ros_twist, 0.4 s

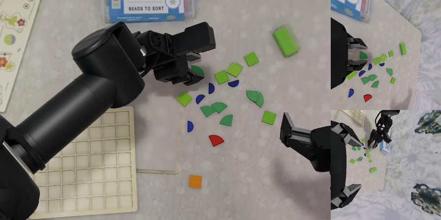R 358 -222 225, 80 14 -58, 17 -99 -1, 107. L 493 -28 22, 9 -56 -82, -99 -15 -1, 38. Camera 154 34 1085, 22 0 -97, 1 -100 0

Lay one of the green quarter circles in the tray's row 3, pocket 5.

right_twist: {linear: {x: 0.000, y: 0.000, z: 0.000}, angular: {x: 0.00, y: 0.00, z: 0.00}}
right_gripper: {position: 0.107}
left_twist: {linear: {x: 0.002, y: -0.001, z: -0.010}, angular: {x: 0.00, y: 0.01, z: 0.02}}
left_gripper: {position: 0.016}
